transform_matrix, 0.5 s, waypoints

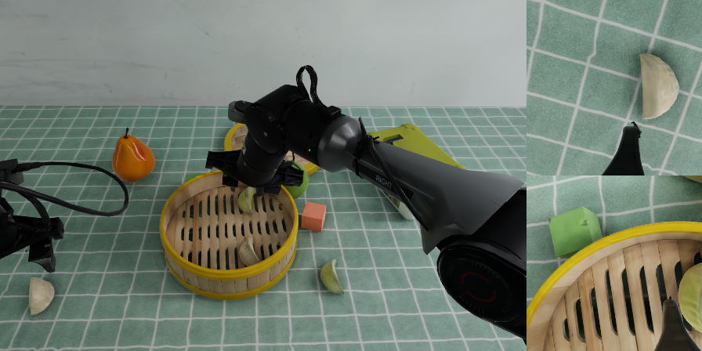R 465 42 75, 40 19 -90, -5 -97 -23, 36. L 301 333 91, 14 5 -99, 26 -96 -1, 62. Camera 14 27 513, 74 -2 -68, -2 -100 1
right matrix: 0.915 -0.049 0.401 0.465 -0.135 -0.973 0.188 0.042 0.381 -0.226 -0.897 0.075; gripper: 0.036
left matrix: 0.954 0.262 0.145 0.301 0.258 -0.965 0.050 0.333 0.153 -0.010 -0.988 0.091; gripper: 0.062

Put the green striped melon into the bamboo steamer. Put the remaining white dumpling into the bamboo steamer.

right matrix: 0.906 -0.110 0.408 0.476 -0.216 -0.951 0.223 0.015 0.363 -0.290 -0.885 0.123; gripper: 0.068
